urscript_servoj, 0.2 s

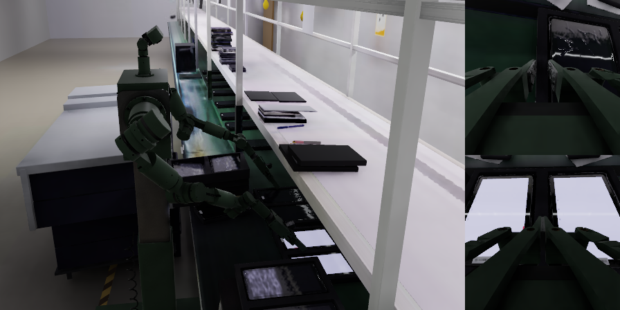R joints 128 -115 39 17 -33 -37 -100, 615 -121 48, 69 2 -73, 1 -100 -2, 0. L joints -112 -69 117 -52 -34 30 -8, 657 536 43, 59 -10 -80, 0 -99 13, 21. Camera 78 -1768 1087, 13 93 -34, 99 -14 0
servoj([2.2358, -2.0124, 0.6810, 0.2916, -0.5740, -0.6499, -1.7461]) # right
rq_move(255) # right
servoj([-1.9549, -1.2006, 2.0466, -0.8996, -0.5921, 0.5262, -0.1340]) # left
rq_move(192) # left

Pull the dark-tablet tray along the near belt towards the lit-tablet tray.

rq_move(255) # left
